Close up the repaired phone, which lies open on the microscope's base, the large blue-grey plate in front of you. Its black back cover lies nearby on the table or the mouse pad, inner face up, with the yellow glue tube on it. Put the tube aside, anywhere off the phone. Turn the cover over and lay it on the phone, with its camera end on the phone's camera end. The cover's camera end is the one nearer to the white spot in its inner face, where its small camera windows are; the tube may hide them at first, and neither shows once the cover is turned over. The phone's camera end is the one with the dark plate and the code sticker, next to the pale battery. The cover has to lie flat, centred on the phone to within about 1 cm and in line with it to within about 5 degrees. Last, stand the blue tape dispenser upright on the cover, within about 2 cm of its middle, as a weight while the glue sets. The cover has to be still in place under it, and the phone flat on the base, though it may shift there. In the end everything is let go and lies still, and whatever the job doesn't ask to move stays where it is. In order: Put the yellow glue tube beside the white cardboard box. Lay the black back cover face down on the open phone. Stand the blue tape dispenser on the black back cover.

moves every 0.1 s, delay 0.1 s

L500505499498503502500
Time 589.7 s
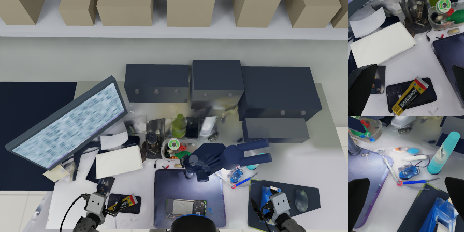C564 R581726275470558576593501536082e581724213 L443727276530559575594497465082e445724213

L499509498495505505500
L498520495490511511500
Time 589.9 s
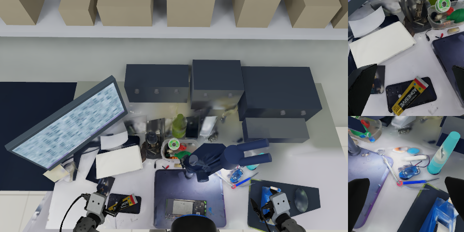C564 R581726275470558576593501536082e581724213 L444728275531561573593497463082e444723213

L496527494486516516500
L495535493483520519500e486471492
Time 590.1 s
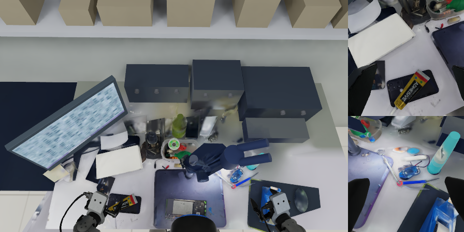C564 R581726275470558576593501536082e581724213 L443733274531569565590501456082e443720211

L495537493482522521500e483469499
L496539492481523520500
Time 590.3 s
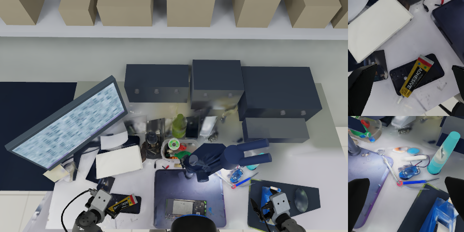C564 R581726275470558576593501536082e581724213 L442739272529581551583506444082e440715211

L496539493481523520500
L493540492481523522500
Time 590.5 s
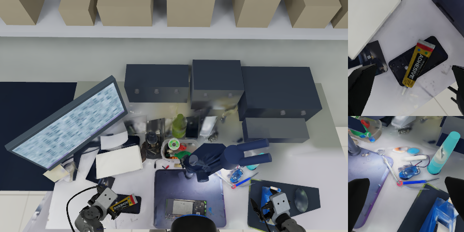C564 R581726275470558576593501536082e581724213 L442744271528587540575507434082e438711212

L493540490480523522500
L493538490481521520500
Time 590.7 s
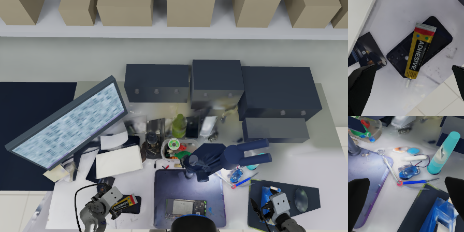C564 R581726275470558576593501536082e581724213 L441751270520594526564507424082e435707216

L493535491482519519500
L494528492486514515500
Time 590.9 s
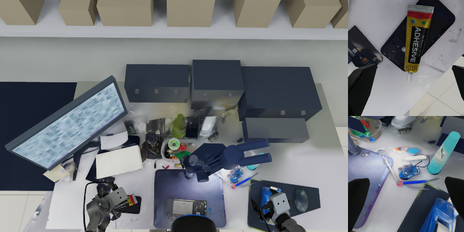C564 R581726275470558576593501536082e581724213 L440759268510599509550503413082e433704222

L494521491489510511500
L495512493494504506500
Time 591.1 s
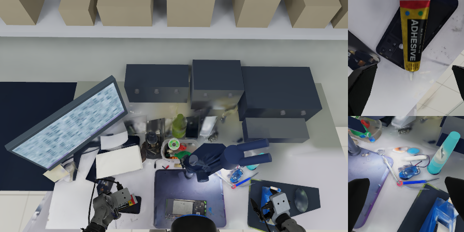C564 R581726275470558576593501536082e581724213 L440763267503600502543500410082e432703226

L496505497498502503500
L497500501
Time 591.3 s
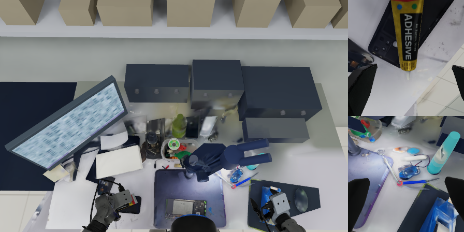C564 R581726275470558576593501536082e581724213 L439764266502600499542498409082e432703227

L498498503
L498498504
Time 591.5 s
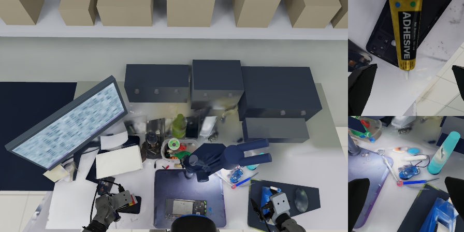C564 R581726275470558576593501536082e581724213 L439765265502600498542498409082e432703227

L498498504
L498498503
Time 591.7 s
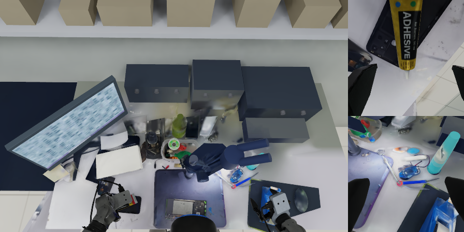C564 R581726275470558576593501536082e581724213 L439764266501600499542498409082e432703227

L499498502
L499499502
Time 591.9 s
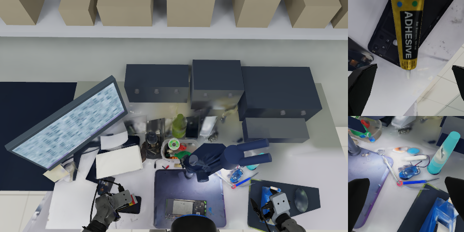C564 R581726275470558576593501536082e581724213 L439764266501600499542499409082e432703227

hold
hold
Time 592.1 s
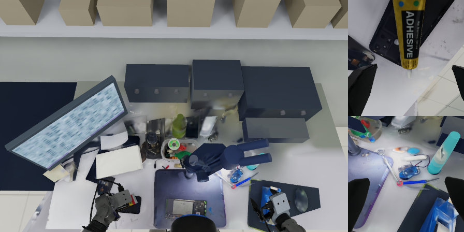C564 R581726275470558576593501536082e581724213 L439764266501600500542500409082e432703227

hold
hold
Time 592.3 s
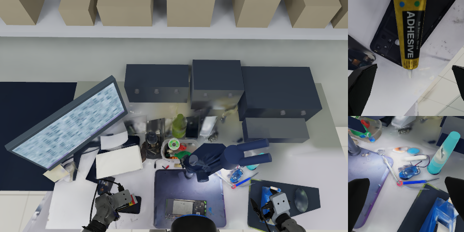C564 R581726275470558576593501536082e581724213 L439764266501600500542499409082e432703227

L500508500500500500494
L499516500500499500494
L498531500499498500488
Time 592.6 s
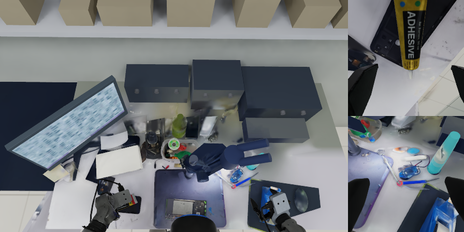C564 R581726275470558576593501536082e581724213 L439766267500600501542501409077e432705228

L497542498498498500488
L498540496498499500488
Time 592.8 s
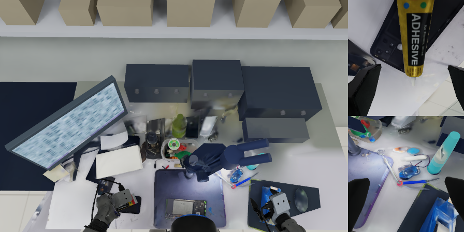C564 R581726275470558576593501536082e581724213 L438770268501600501543501410070e433707228

L498533493497500501493
L499518495498500501488
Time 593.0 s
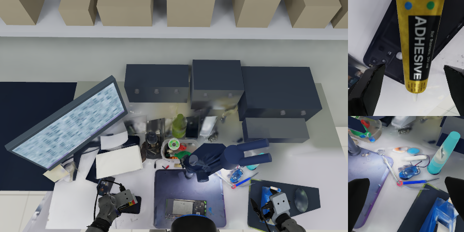C564 R581726275470558576593501536082e581724213 L438777268501600501544500410063e434712229

L500509497499500500488
L500503498500500499488
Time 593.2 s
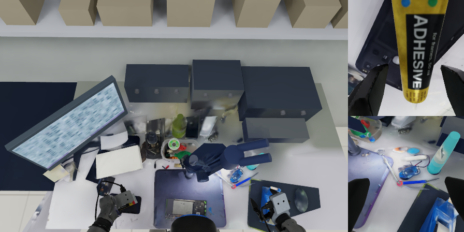C564 R581726275470558576593501536082e581724213 L438780267500600500544500410052e434713230

L502501499500500499488
L502501499500500499488
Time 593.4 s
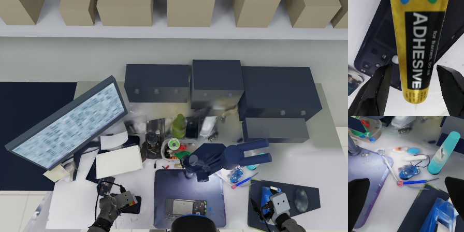C564 R581726275470558576593501536082e581724213 L437780267500600500544500410046e434713230

L502500500500500499488
L502500500500500499488
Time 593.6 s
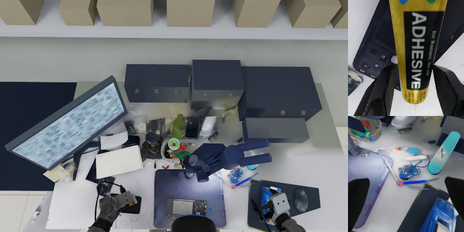C564 R581726275470558576593501536082e581724213 L438780267500600500544500410035e434713230

L502500500500500500488
L501500500500500500488
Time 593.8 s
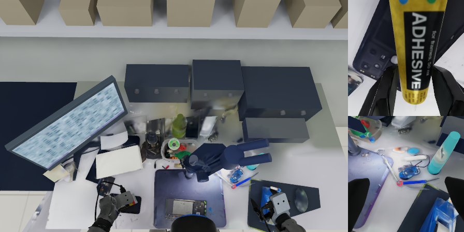C564 R581726275470558576593501536082e581724213 L438780267500600500544500410034e434713230

L501500500500500500494
L500500500500500500494
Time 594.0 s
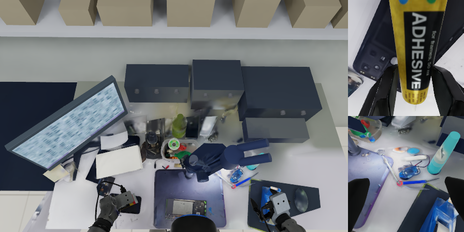C564 R581726275470558576593501536082e581724213 L438780267500600500544500410034e434713230

L500500500500500500494
L500500500500500500504
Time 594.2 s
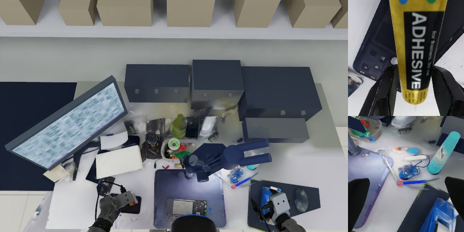C564 R581726275470558576593501536082e581724213 L438780267500600500544500410034e434713229

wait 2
L500491500
L500482500
L505475509500506500500
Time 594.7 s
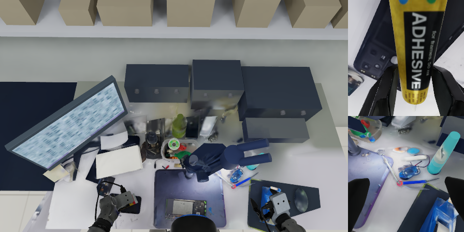C564 R581726275470558576593501536082e581724213 L438779267500600500543500410034e434713229

L511474520501511499500
L520483535500521499500
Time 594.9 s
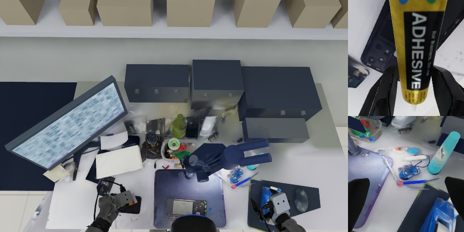C564 R581726275470558576593501536082e581724213 L439773270500600501538501408034e433710232

L526493542499529500500
L527502545498533502500
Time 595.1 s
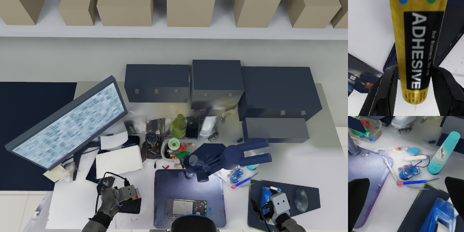C564 R581726275470558576593501536082e581724213 L444770280502600504523503403034e434711238

L525507539496533503500
L517518528496526503500
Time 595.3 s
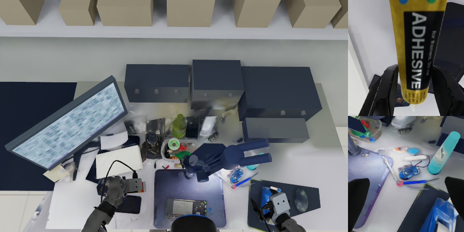C564 R581726275470558576593501536082e581724213 L449770287503600503508503400034e436713244

L509527517497518503500
L501531506497509503500
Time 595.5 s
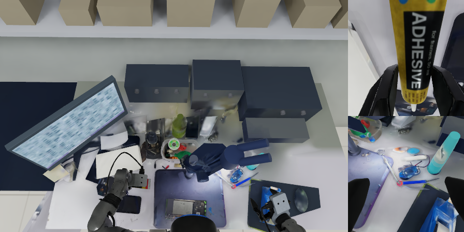C564 R581726275470558576593501536082e581724213 L453775292502600500491500400034e440717250

L498527504499504502500
L496515502500501501524
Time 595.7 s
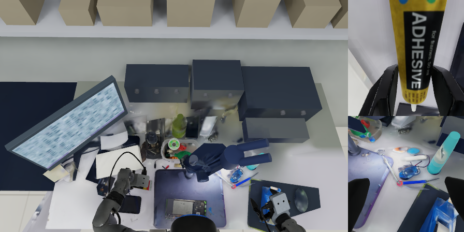C564 R581726275470558576593501536082e581724213 L453780292501600499488499401034e442719252

L498505502501501501524
L499499503502501500515
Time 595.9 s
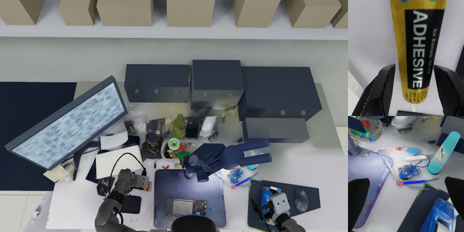C564 R581726275470558576593501536082e581724213 L452782292501600498488499401055e443720252

L500498503
L500498503
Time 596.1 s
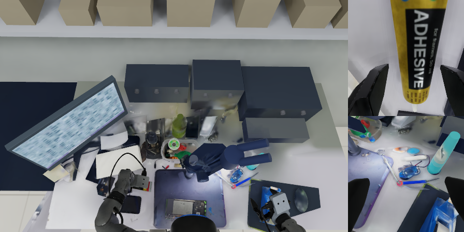C564 R581726275470558576593501536082e581724213 L452782292501600499488499401056e443720252

L500498503
L500498503
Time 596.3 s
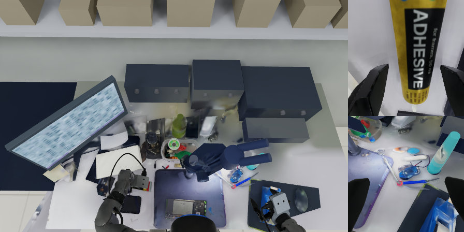C564 R581726275470558576593501536082e581724213 L452782292501600499487499401056e442720252

L500498503
L500499502
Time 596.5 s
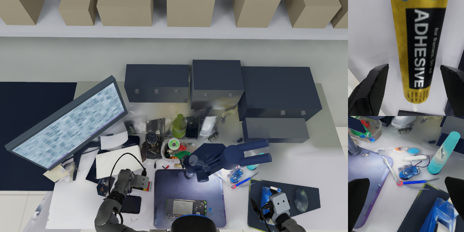C564 R581726275470558576593501536082e581724213 L452782293501600499487500401056e442720252

hold
hold
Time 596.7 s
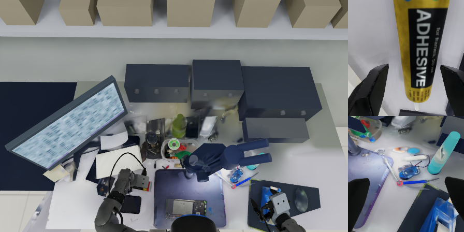C564 R581726275470558576593501536082e581724213 L452782293501600500487500401056e442720252

hold
L499491500
L499481500
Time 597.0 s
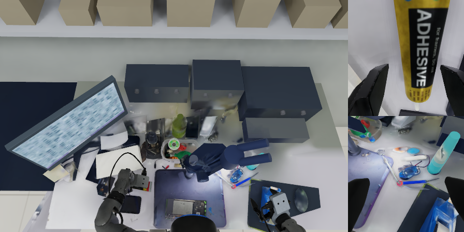C564 R581726275470558576593501536082e581724213 L452781293500600500487500401056e442719252

L500471493
L502467485501499499500
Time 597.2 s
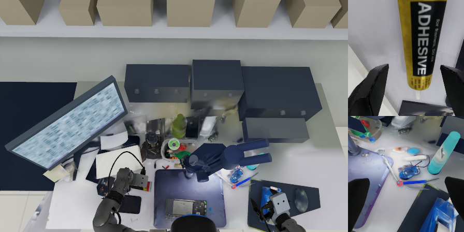C564 R581726275470558576593501536082e581724213 L451776293499600500487500401056e440717251

L500478464504499499526
L500489449508499498526
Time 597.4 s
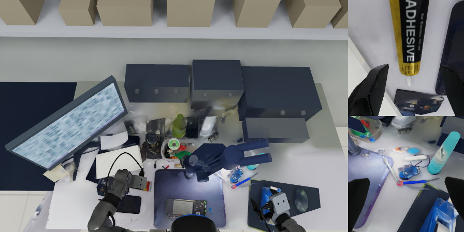C564 R581726275470558576593501536082e581724213 L450772287498600501488501401067e436713245

L501501449509499497515
L505504462511500496500
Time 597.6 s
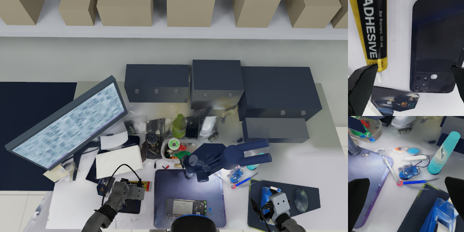C564 R581726275470558576593501536082e581724213 L449773277498600502488502401081e434710239

L505512482509500497500
L503517494505500498500
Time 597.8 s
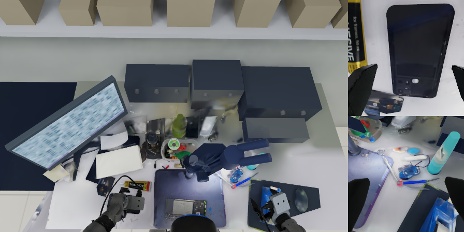C564 R581726275470558576593501536082e581724213 L450774269501600508489508401081e433708233

L502514502
L499510495
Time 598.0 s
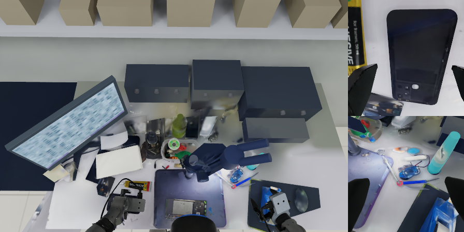C564 R581726275470558576593501536082e581724213 L450776271502599512490512401081e433709232

L499505494
L500503494
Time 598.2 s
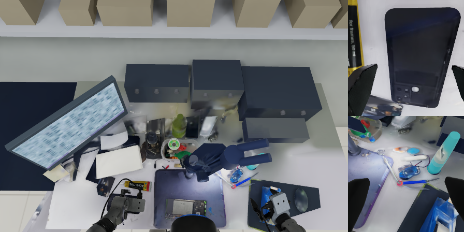C564 R581726275470558576593501536082e581724213 L450777271501599512490512401081e433709232

L501503494
L501503494
